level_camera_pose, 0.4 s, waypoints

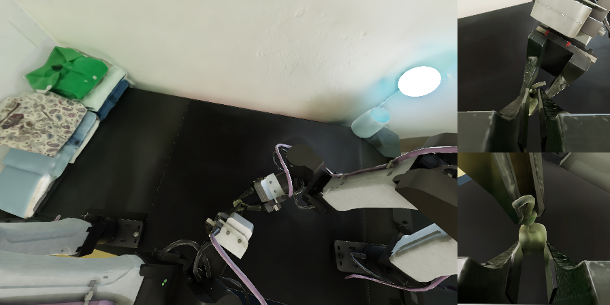R 15 508 54, -91 14 -40, -41 -14 90, 26. L 17 438 38, 52 21 83, 84 2 -54, 11. Camera 571, -3 92 38, 100 3 0
R504627264409514460459486590026 L504610260552521583584502446011

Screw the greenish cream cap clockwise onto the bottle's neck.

R504627263409514460459486590000 L503613260553523582583504445000
